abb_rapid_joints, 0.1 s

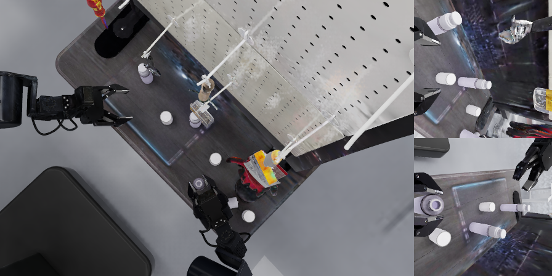R joints -28 -31 38 -57 -10 -3 56, 499 -169 99, 21 76 -62, 96 -26 0, 32. L joints -24 43 -59 -91 47 10 7, 502 112 122, 72 -49 -49, -57 -82 0, 66. Camera 485 -192 1401, 9 8 -99, 73 -69 1
T_ROB_R: MoveAbsJ [-27.8,-31.2,38.2,-57.3,-10.1,-3.0,56.3], vmax, fine, tool0;
T_ROB_R: g_MoveTo 32.0;
T_ROB_L: MoveAbsJ [-23.7,42.8,-59.4,-91.2,46.9,9.7,7.2], vmax, fine, tool0;
T_ROB_L: g_MoveTo 65.6;

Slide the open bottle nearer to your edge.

T_ROB_R: MoveAbsJ [-26.9,-32.0,37.3,-56.5,-10.7,-3.9,55.8], vmax, fine, tool0;
T_ROB_R: g_MoveTo 0.0;
T_ROB_L: MoveAbsJ [-21.2,42.1,-54.8,-91.7,47.4,11.3,10.6], vmax, fine, tool0;
T_ROB_L: g_MoveTo 65.9;
